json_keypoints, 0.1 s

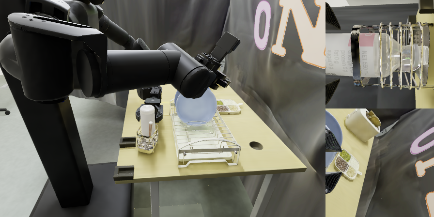R 545 -174 350, 57 74 -36, 63 -68 -38, 32. L 258 -123 152, -21 -98 0, 98 -21 0, 76. Camera 269 -828 614, 7 86 -50, 100 -8 0
{"right": {"points": [476.9, -262.8, 393.8, 528.8, -156.7, 360.1, 561.7, -192.0, 340.1]}, "left": {"points": [283.6, -5.4, 151.4, 305.5, -132.8, 152.0, 211.4, -112.6, 151.7]}}

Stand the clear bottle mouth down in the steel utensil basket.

{"right": {"points": [477.0, -262.8, 393.9, 528.8, -156.6, 360.3, 561.8, -192.0, 340.2]}, "left": {"points": [285.6, 6.0, 160.4, 312.4, -122.6, 161.3, 208.1, -100.1, 161.0]}}
